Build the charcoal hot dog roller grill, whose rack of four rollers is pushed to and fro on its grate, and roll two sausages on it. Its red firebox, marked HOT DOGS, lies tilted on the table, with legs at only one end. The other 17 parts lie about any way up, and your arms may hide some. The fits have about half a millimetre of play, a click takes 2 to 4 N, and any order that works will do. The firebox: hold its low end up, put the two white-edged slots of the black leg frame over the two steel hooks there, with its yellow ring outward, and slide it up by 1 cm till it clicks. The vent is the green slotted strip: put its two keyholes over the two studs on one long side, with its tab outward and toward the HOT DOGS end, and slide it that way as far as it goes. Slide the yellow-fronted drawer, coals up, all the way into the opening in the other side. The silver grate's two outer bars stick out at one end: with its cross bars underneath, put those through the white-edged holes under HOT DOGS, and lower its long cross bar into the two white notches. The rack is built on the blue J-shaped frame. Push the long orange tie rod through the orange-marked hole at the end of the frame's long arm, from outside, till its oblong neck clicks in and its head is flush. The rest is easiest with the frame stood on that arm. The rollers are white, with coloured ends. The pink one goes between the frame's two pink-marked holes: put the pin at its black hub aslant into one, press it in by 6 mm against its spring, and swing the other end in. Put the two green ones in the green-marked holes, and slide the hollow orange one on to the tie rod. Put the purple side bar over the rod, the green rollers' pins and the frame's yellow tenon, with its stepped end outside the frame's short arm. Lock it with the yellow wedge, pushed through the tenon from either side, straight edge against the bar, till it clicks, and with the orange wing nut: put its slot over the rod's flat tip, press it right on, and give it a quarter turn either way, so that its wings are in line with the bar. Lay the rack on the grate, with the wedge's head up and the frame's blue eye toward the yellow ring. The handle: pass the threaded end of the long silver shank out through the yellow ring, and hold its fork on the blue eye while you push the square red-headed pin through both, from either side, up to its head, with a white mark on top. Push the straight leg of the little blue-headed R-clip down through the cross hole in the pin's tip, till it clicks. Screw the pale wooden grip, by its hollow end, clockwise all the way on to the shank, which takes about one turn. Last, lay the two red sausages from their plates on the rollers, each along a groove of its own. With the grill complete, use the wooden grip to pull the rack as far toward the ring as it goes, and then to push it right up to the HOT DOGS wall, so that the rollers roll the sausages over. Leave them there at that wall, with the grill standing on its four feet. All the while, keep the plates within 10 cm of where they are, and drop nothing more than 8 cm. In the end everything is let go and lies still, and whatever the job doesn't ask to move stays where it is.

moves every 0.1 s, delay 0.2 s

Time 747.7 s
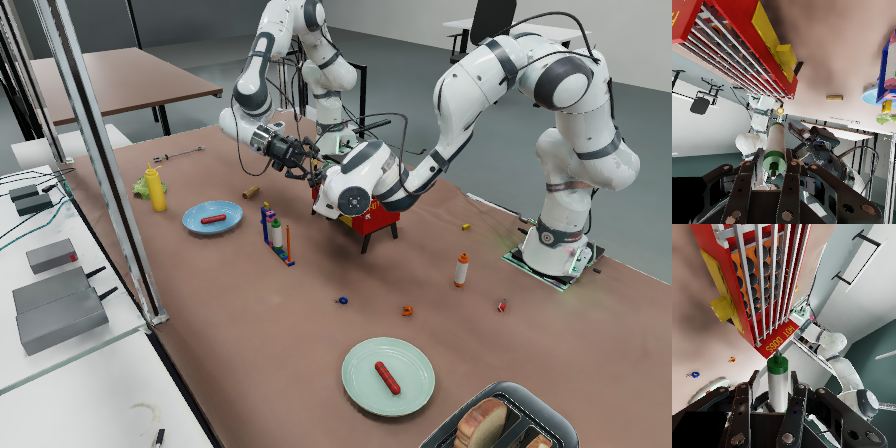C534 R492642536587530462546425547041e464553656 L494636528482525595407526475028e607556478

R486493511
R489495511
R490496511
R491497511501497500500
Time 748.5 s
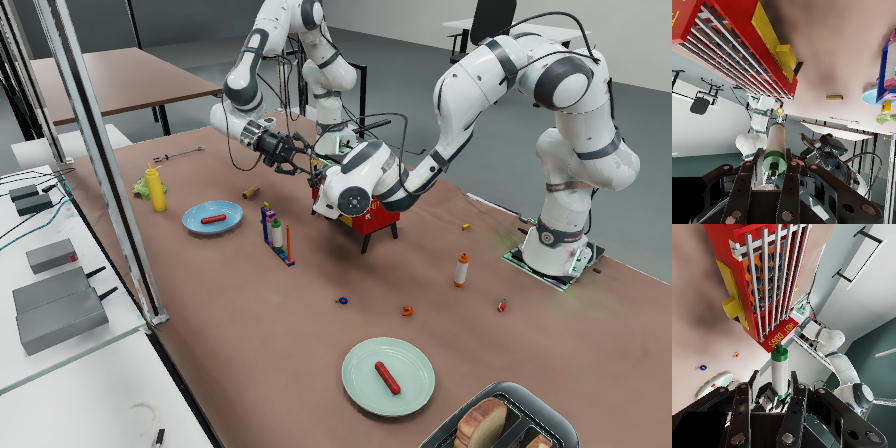C534 R485639539587529461547425547041e463552658 L494636528482525595407526475028e607556478

R495497507
R497498506
R499499506
R499499506
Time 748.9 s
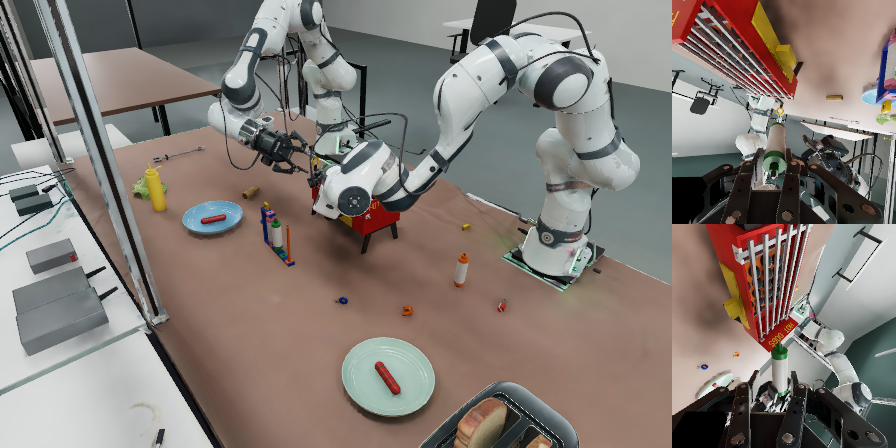C534 R483638540587529461547425548041e463552659 L494636528482525595407526475028e607556478

R499499506
R499499506
R499499506
R498499504
R498499502
R498499501
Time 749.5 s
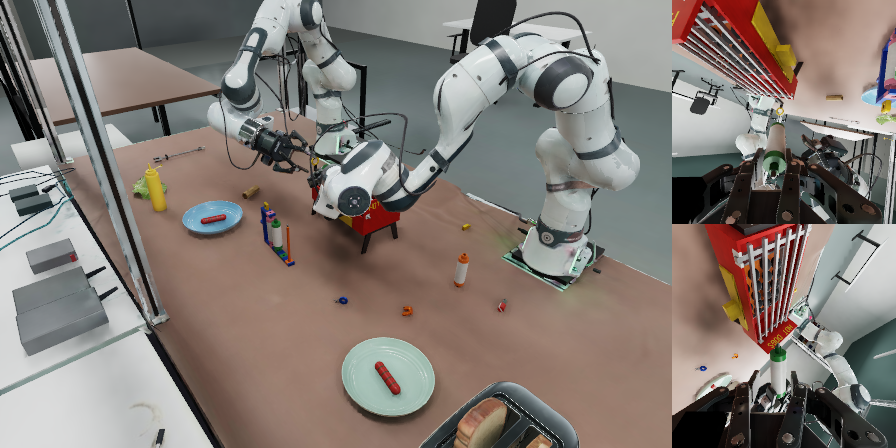C534 R483638541588530462546426548041e463552659 L494636528482525595407526475028e607556478

hold
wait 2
R512498508499495504500 L497509499494502497490
R524497517496489509500 L493517497487504493490
R526496516496489509500 L491516497488503493490
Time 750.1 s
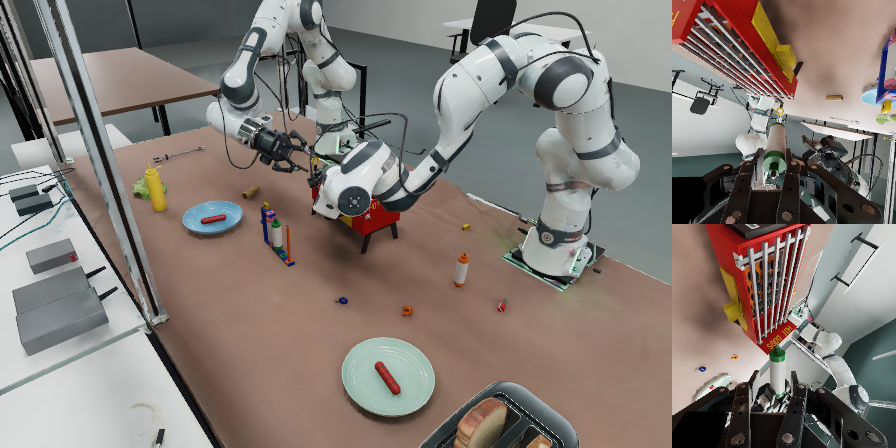C534 R483638542588530463546426549041e463552659 L494637528482526595407526475028e607556478

R533494520494487511511 L483516496485503492490
R538495526492485512511 L480521494483503492490
R531498524493488510510 L481519494486503493490
R532499529492486510500 L477521492485502493490
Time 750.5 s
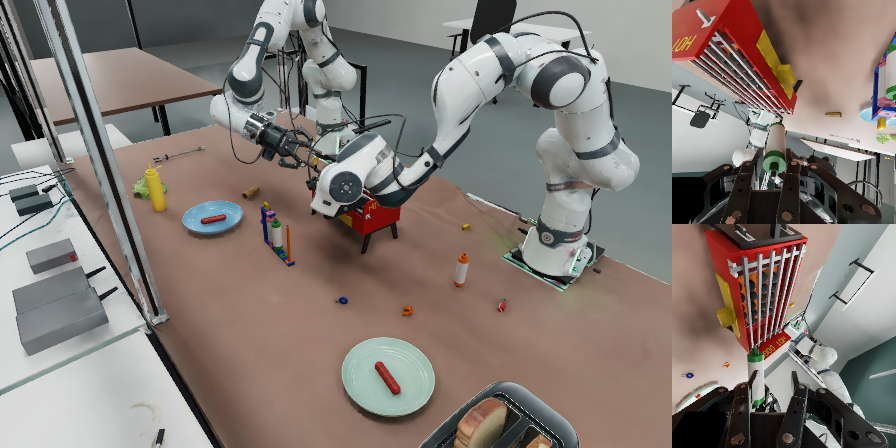C534 R489637546589537473546431556047e465550660 L493641527488540591408530474028e606556479

R532499533491485511500 L475524489483501493490
R526500527492488509500 L478521490486501494490
R528498530492486510500 L474519489484500495490
R530498534491484511500 L472520487482499495490
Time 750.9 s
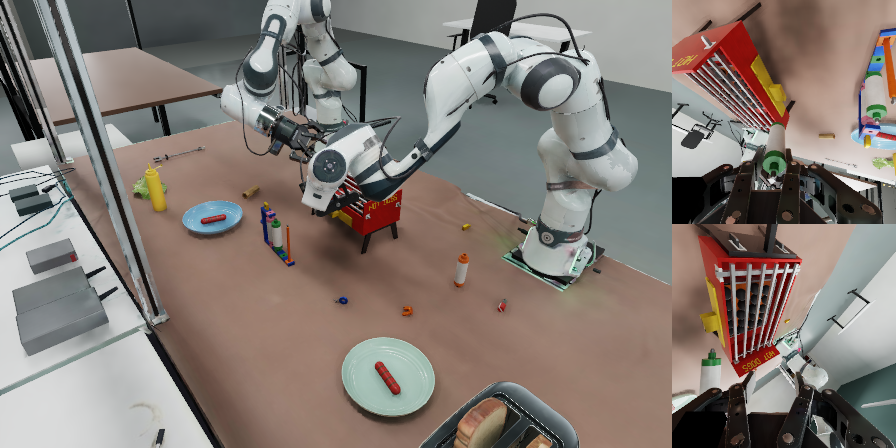C534 R497635553588544483543439567053e470546663 L490646524493556582410532471028e603558482

R532497540489480512500 L467520483478498495490
R534495543488479512500 L464518482476497495490
R532494545488478512500 L461514483475496497490
R529494546488478511500 L459512483475495498490
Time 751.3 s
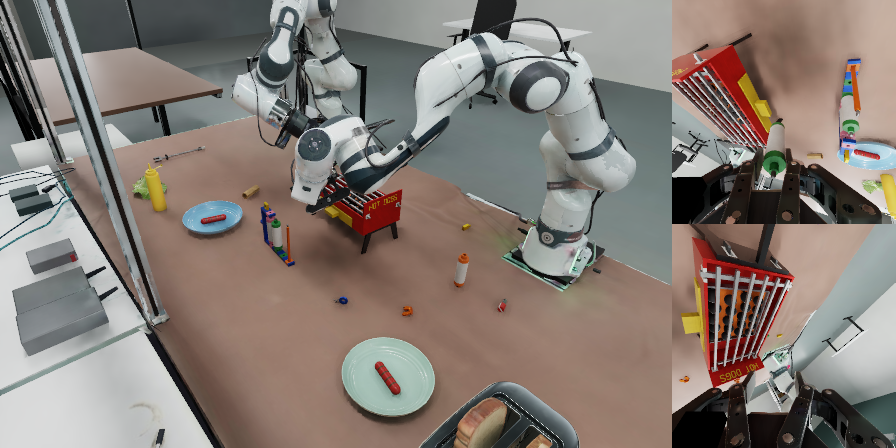C534 R504634562585552494537448577053e475542668 L484651519495572569412530463028e600561486

R526495547488477511500 L459508484476495500490
R524495548487477510500 L459505484476494501490
R522500547487477510500 L460502486478494502490
R521504546487477509500 L462500488480494503490
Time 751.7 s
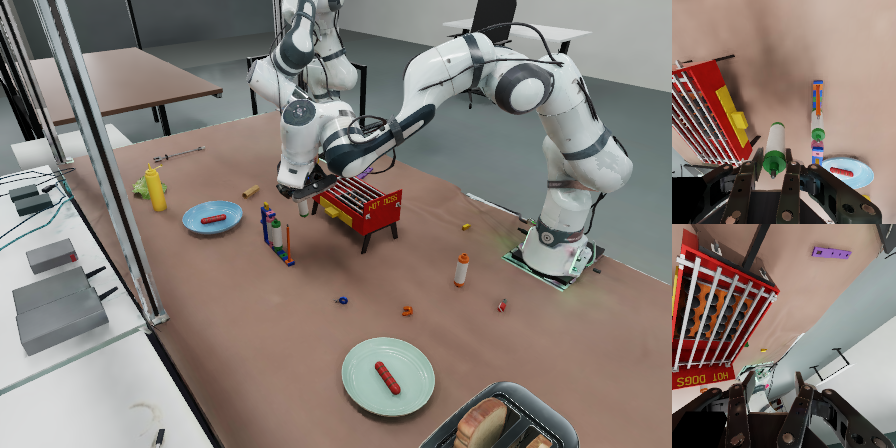C534 R512632574579561507523460589053e482538675 L474652514493587548415520452028e596564491

R519515545487476508500 L467502491483496503490
R518524543488476507500 L472505493486496503490
R515534540488476506500 L479512495490498502490
R513540536488477505500 L484518496493498501490
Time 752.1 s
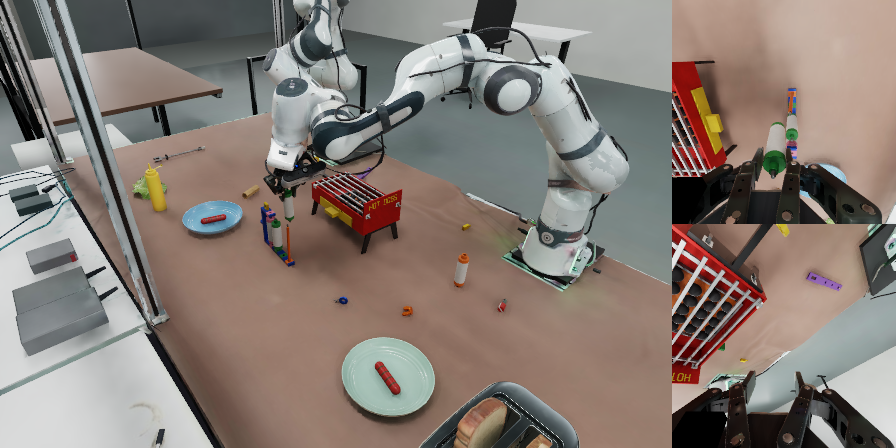C534 R517633587570569518504471596053e488535681 L465650511488595530417507444028e593567497

R510535526490482504500 L489519496495499500490
R509535526490482504500 L492524497496500500490
R508535526489480504500 L493527498
R507529522490483503500 L495524499
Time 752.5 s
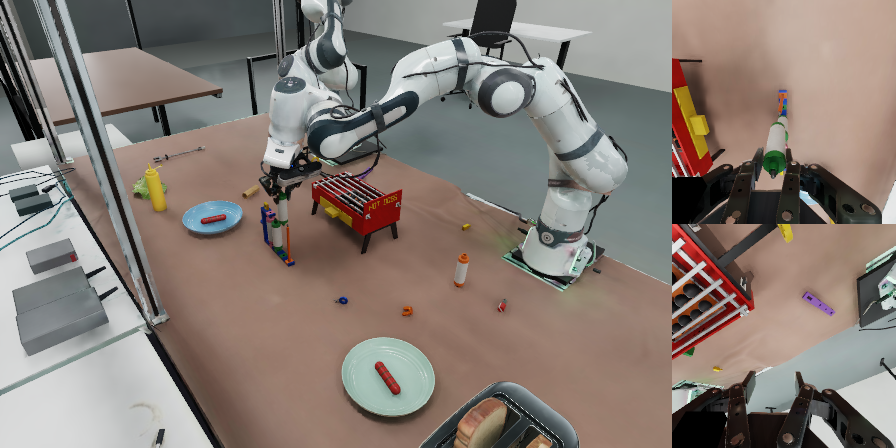C534 R520642597562574527485478596053e491534684 L462653510485596524418502442028e591570499

R508530525490481503500 L496527500
R507532528490479503500 L497529500
R506525522491483502500 L498524500
R506527525491482502500 L499527500
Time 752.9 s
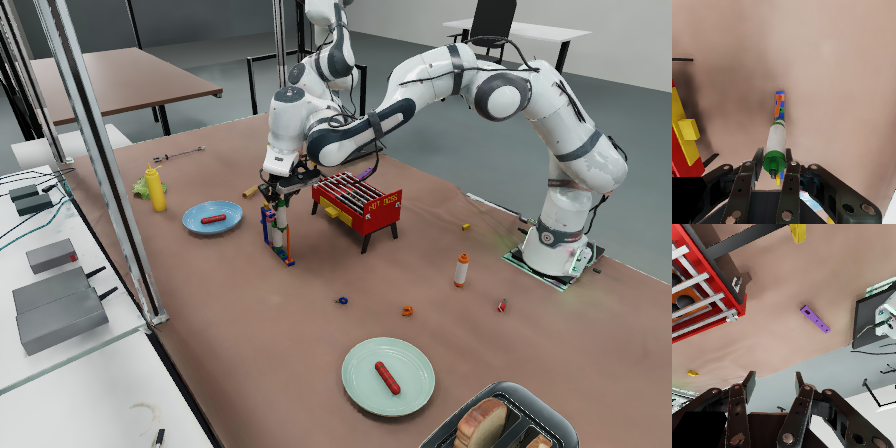C534 R521651604555577532469483594053e492534684 L461658509485596523419502442028e590572499

R504528528490479502500 L500530500
R503531533489475501500 L501532500
R503533536489473501500 L501535501
R503532537489473501500 L502532501
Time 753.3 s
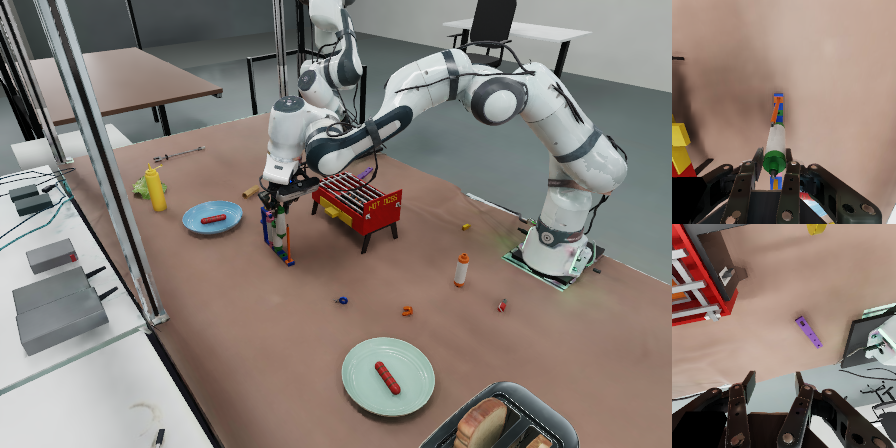C534 R522659611547580537452488587053e493534684 L460664509485596523419501441028e588574499

R502530535490474501500 L502528502
R501521526492480501500 L502520502
R500518523492482500500 L502513502
R499515519493483500500 L502508503
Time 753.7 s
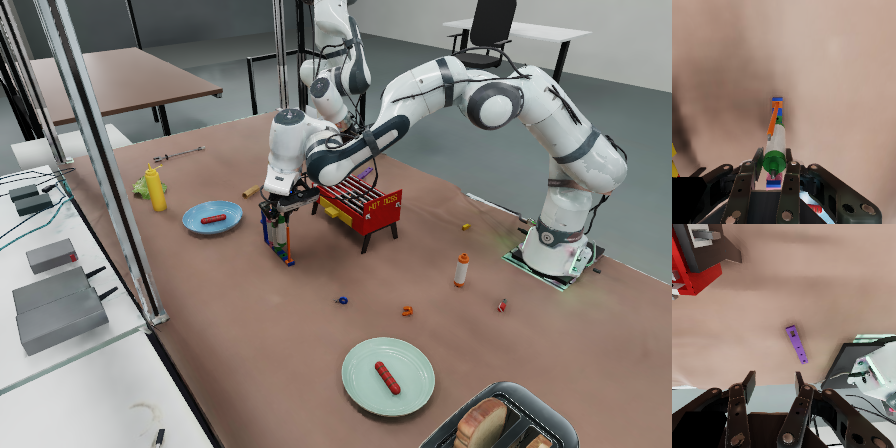C534 R523668621538582542433493573053e495534684 L460672509485596522420501441028e587577499

R499514518493483500500 L502507503
R500511514494487500500 L502506502
R501509512494488500500 L502506501
R500508511494489500500 L502506501
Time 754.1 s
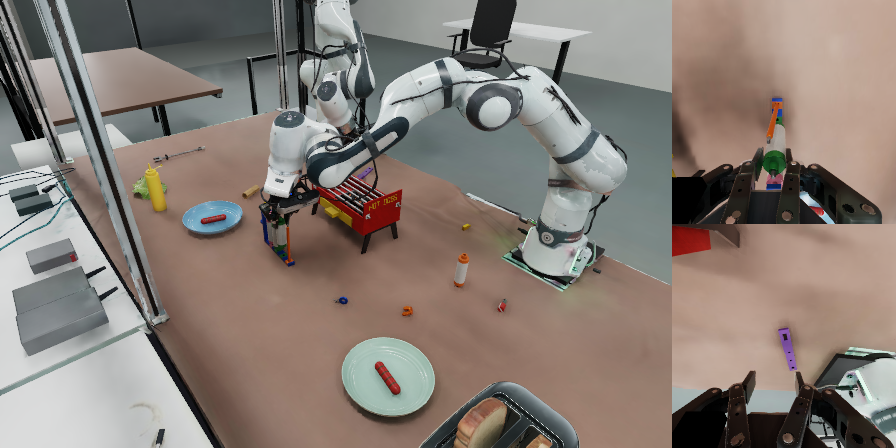C534 R522673627531584545423495563053e496534685 L460673509485596522419501441028e586577499

R499508510494490500500 L502506501
R500508510495490500500 L502506501
R500506509495491500500 L502506501
R500506509495491499500 L501504501
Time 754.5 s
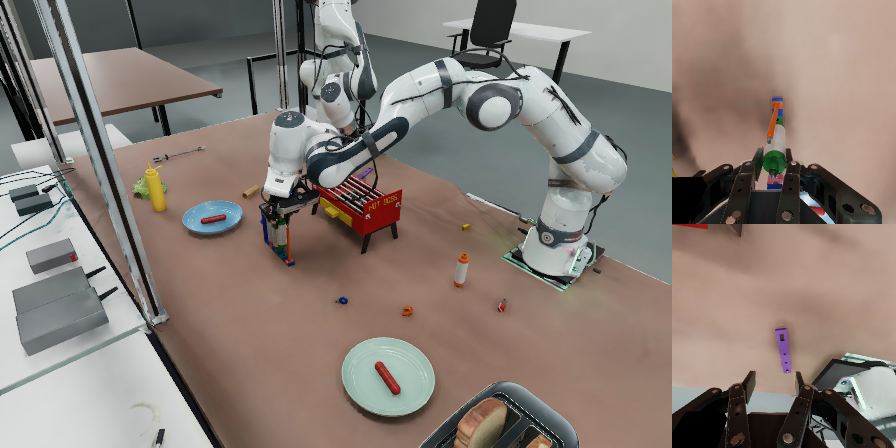C534 R522675630528584545418497557053e497534685 L460673509485596522419501442028e586577499

R500506509495491499500 L500502501
R500506508495491500500
R500505506495493500500
R501503504496495500500
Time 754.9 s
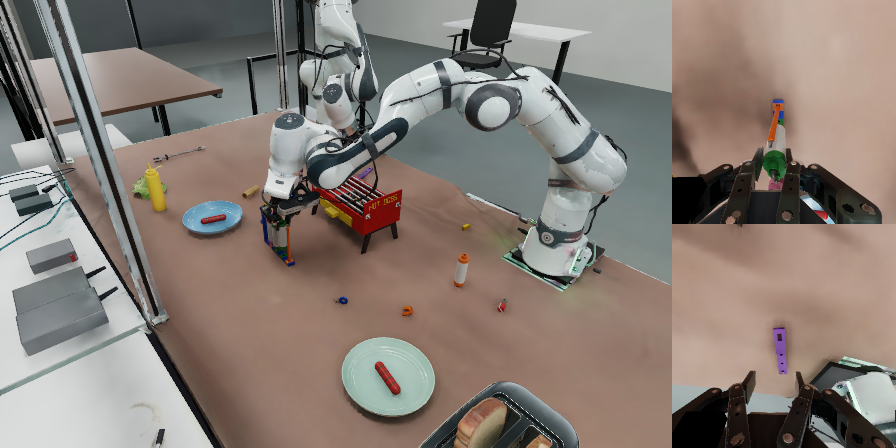C534 R522676632526585546415498552053e497534686 L461674509486597521418501443028e586578500

R501502503496496500500
R501501502496496500500
R501501502496496500500
R501501502496496500500
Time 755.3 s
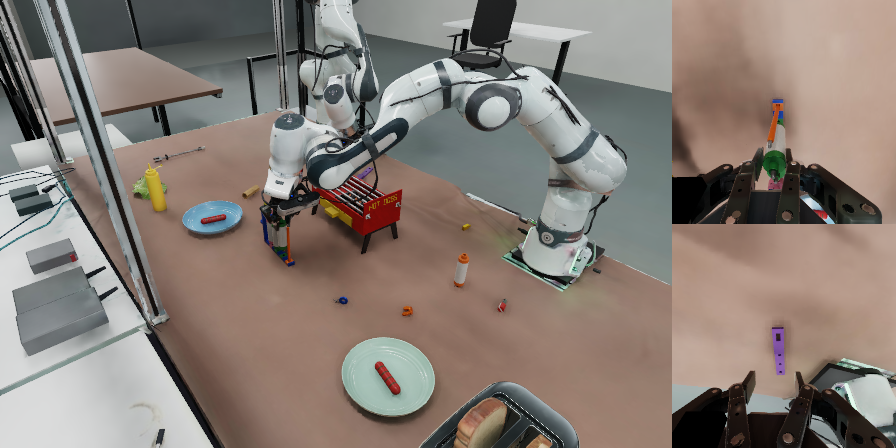C534 R522677633525585546414498550053e497534686 L461674509486597522418501443028e586578500

R501501502496496500500
R501501502496497500500
R501501502497497500500
R501500501497498500500
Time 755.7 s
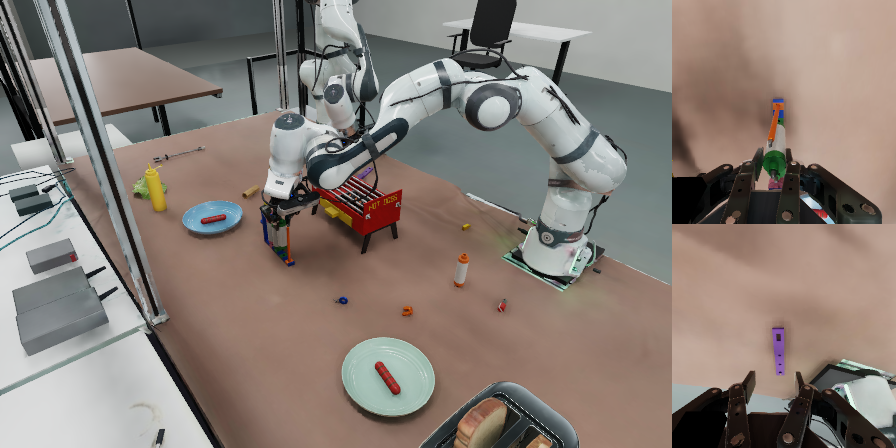C534 R522677633525585546413499549053e497534686 L461674509486597522418501443028e586578500

R501501501497498500500
R501501501497498500500
hold
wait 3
R502500501
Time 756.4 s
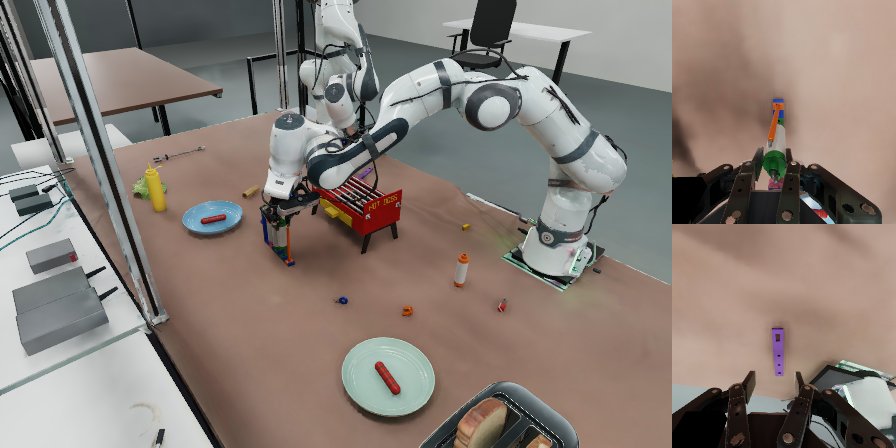C534 R521677633524586545413499549053e498533687 L461674509486597522418501443028e586578500

R502500501
hold
hold
R502500499
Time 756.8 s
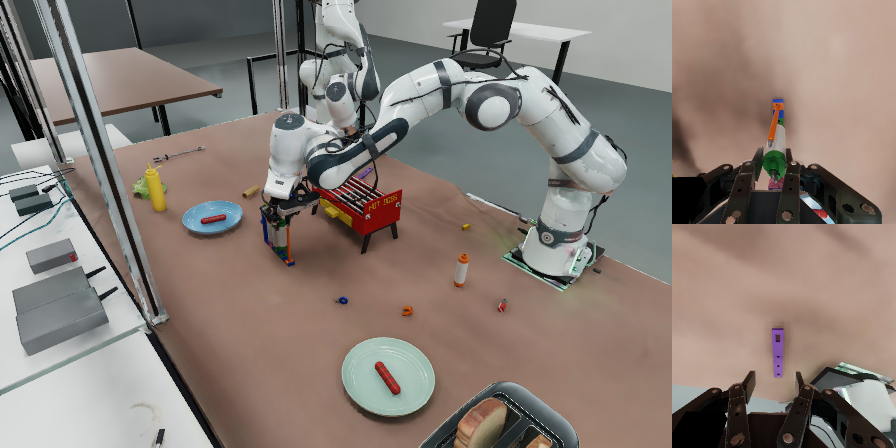C534 R521677633523587544412499547053e498533688 L461674509486597522418501443028e586578500

R502500499
R502500499
R502500499
R502500499
R502500499 L500502500
R502500499 L500505500
R502500499 L500507500
R502500499 L499509500
L500507500
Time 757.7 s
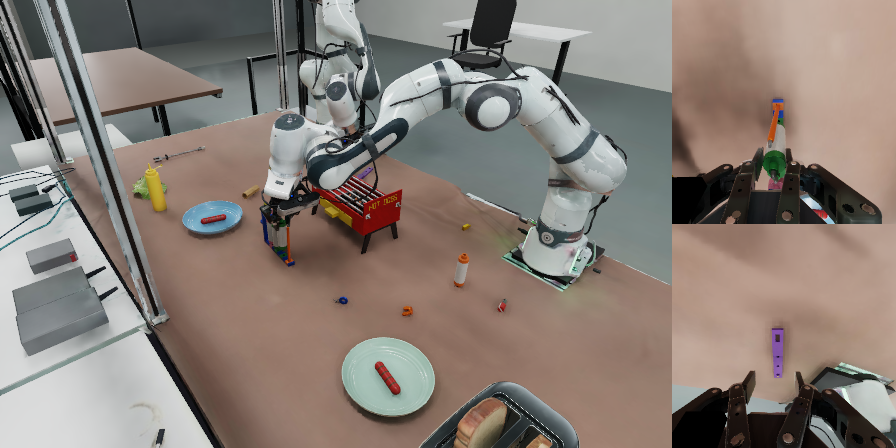C534 R521677633523587544412500547053e499533689 L460675509486597522418501443028e586578500

L500505500
hold
hold
hold
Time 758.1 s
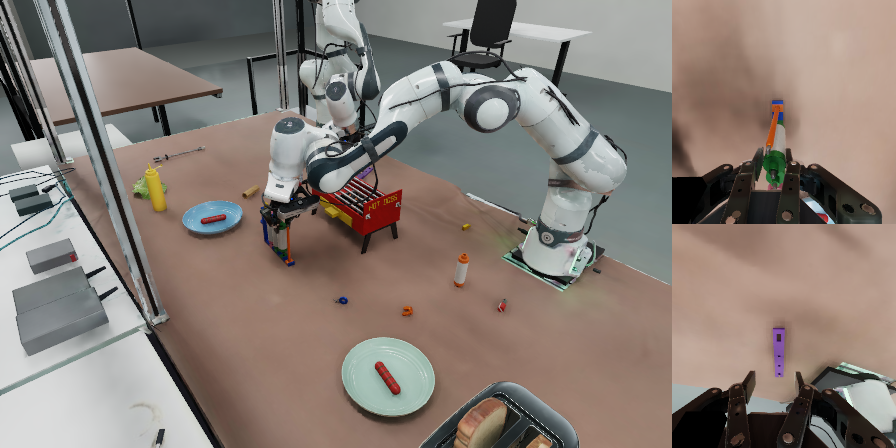C534 R522677633524587544412500547053e499533689 L460677509486597522418501443028e586579500

hold
L500501500
L500502500
L500502500
L500502500
hold
hold
hold
hold
L500501501
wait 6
L500499502
hold
hold
hold
hold
hold
L500501500
L500503500
L500502500
L500502500
L500502500
hold
hold
hold
hold
L500502500
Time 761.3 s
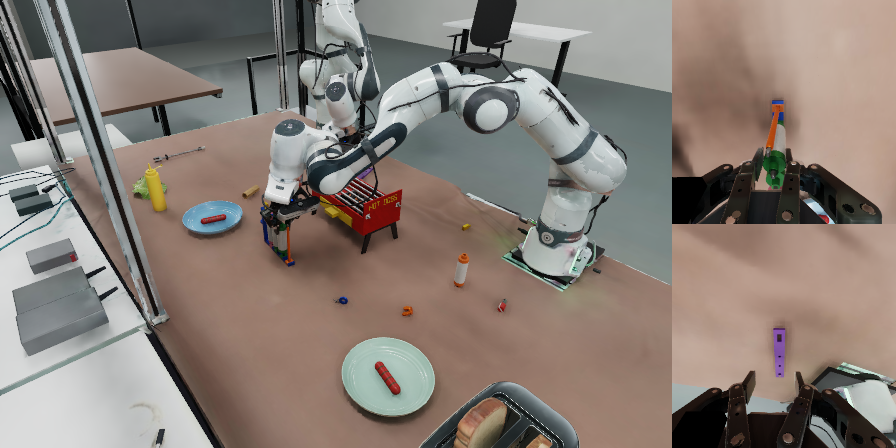C534 R522677633524587544412500547053e498533688 L460678510486597522418501443028e585579500

L500503500
L500502500
hold
hold
hold
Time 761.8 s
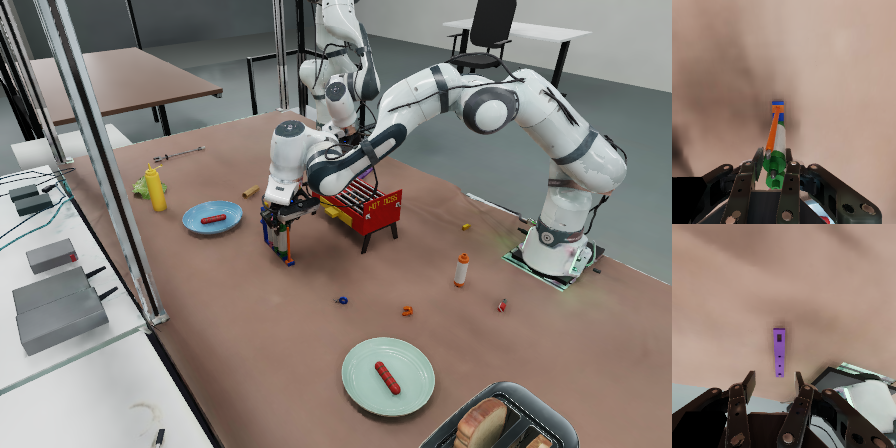C534 R522677633524587544412500547053e498533688 L460679510486597522418501443028e585580500

L500502500
L500504500
L500504500
L500502500
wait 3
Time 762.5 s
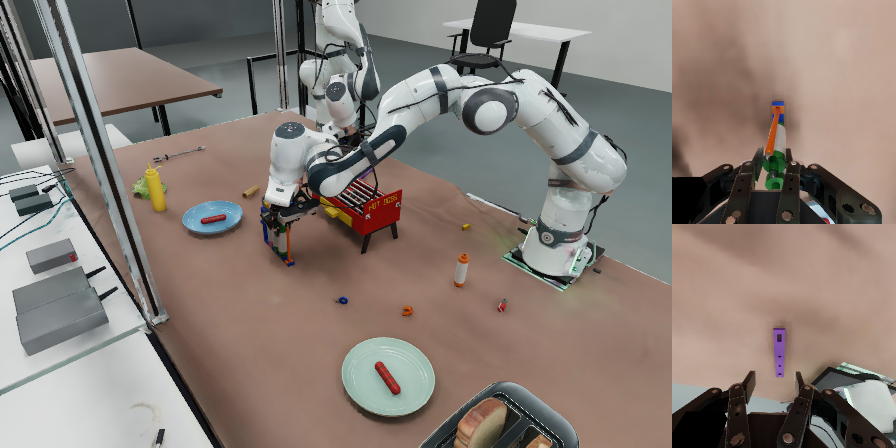C534 R522677633524587544412500547053e498533688 L460680510486597522418501442028e585580500

L500500500501500500515
L500500500501500500515
L500500500501500500515
L501500500501500500507
hold
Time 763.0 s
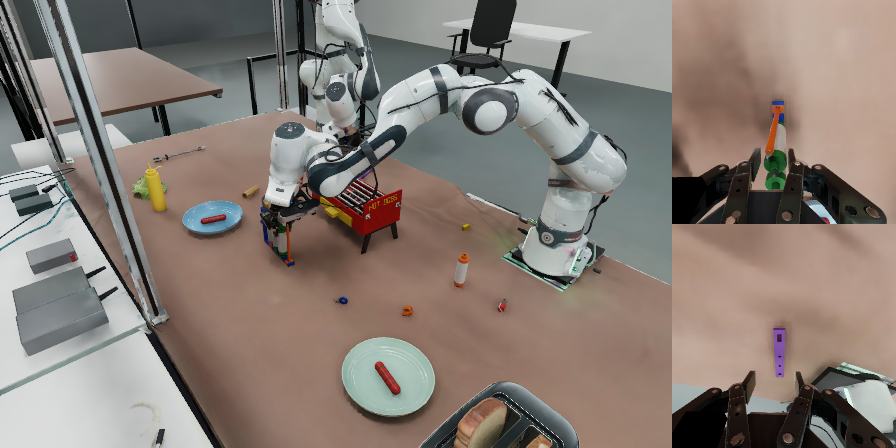C534 R522677633524587544412500547053e498533688 L460680510485596522418501442039e585580500

hold
hold
hold
hold
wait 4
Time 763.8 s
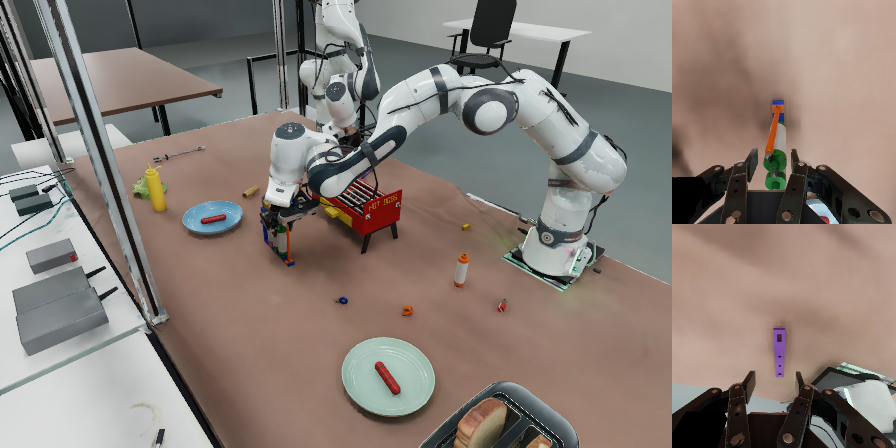C534 R522677633524587544412500547053e498533688 L460680510485596523418501442043e585580500

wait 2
L502488497
L503477494
L505464492
L507455491
L510446492
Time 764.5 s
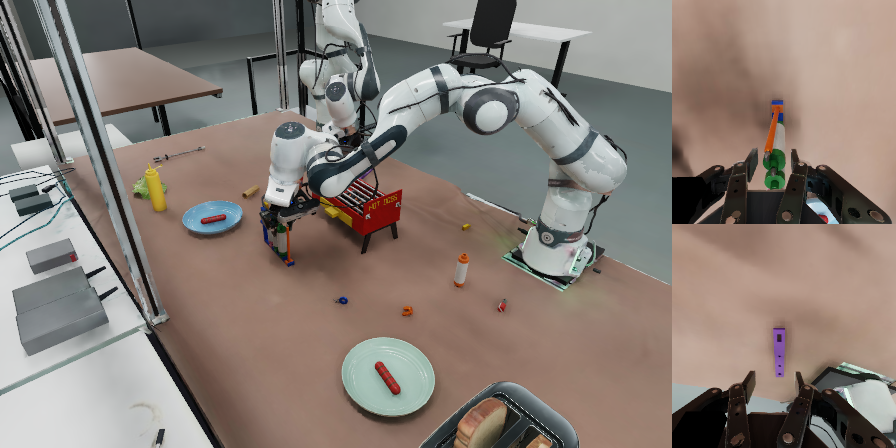C534 R522677633524587544412500547053e498533688 L460678509485596523418501442043e586579499

L511441493
L515441489498502497516
L519443483497504497516
L527456474496508497515
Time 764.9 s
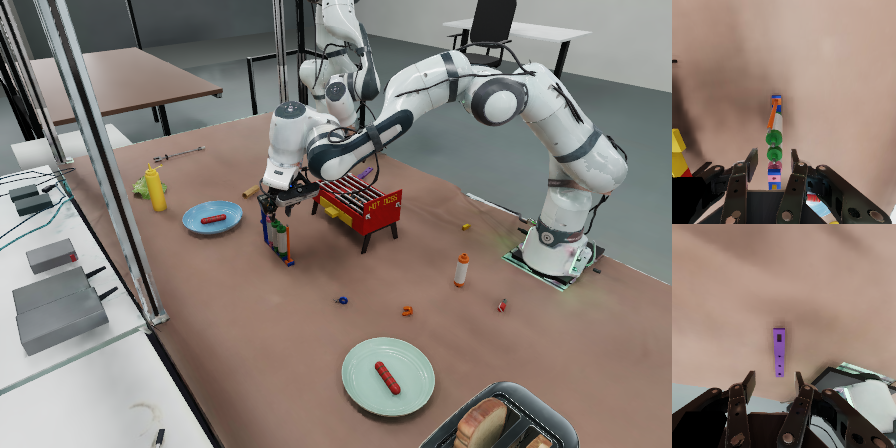C534 R522677633524587544412500547053e498533688 L460663508484596524418501443043e589573498

L533469466496510496500
L535482465495510496500
L540491464495511495500
L543494465495513495500
